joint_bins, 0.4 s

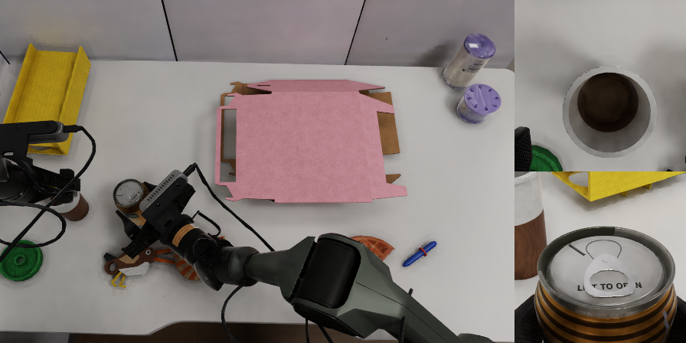R joints 64 142 -81 23 -40 -15, 301 226 62, 59 74 -32, 78 -62 2, 64. L joints 12 85 -48 -6 41 15, 293 361 139, 26 0 -97, 2 -100 0, 86. Camera 10 5 863, 40 -1 -91, 0 -100 1

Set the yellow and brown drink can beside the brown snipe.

133 135 124 132 122 127 132 128 128 128 128 128 128 217
